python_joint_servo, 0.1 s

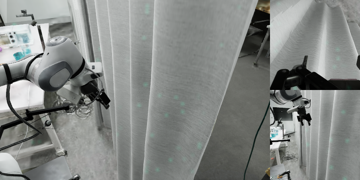R joints 8 -38 8 -140 -1 120 -4, 414 113 445, 32 -1 -95, -31 94 -11, 86. Camera 201 -496 1027, 42 66 -62, 84 -54 0
arm.servo_j([0.145, -0.666, 0.140, -2.439, -0.010, 2.092, -0.069])
arm.gripper.move(0.086)

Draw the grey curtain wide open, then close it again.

arm.servo_j([0.139, -0.772, 0.053, -2.494, -0.016, 2.080, -0.168])
